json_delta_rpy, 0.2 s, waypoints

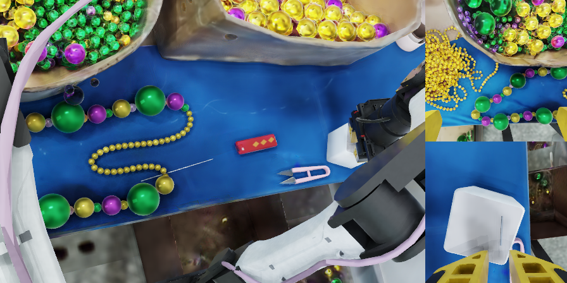R 177 -469 81, -4 -21 -98, -99 11 1, 17. L 271 195 306, 45 0 -89, 1 -100 1, 94. Camera 24 202 865, 22 -44 -87, -25 -89 39

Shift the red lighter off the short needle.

{"right": {"position": {"x": 13.8, "y": 48.1, "z": 0.0}, "rotation": {"roll": -0.6, "pitch": -0.3, "yaw": -1.1}, "grip": 0.27}, "left": {"position": {"x": 0.0, "y": 0.0, "z": 0.1}}}
